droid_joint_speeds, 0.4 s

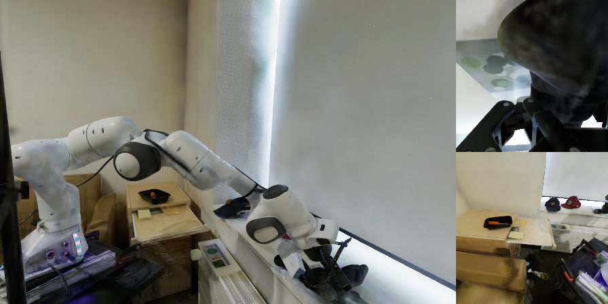R joints -77 72 11 -61 5 169 -24, 317 -839 108, 33 -51 -79, 86 51 2, 55. Camera -380 -821 555, 88 46 -12, 46 -89 2

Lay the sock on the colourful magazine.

[0.01, 0.00, -0.01, 0.00, 0.00, 0.00, 0.01, 0.83]
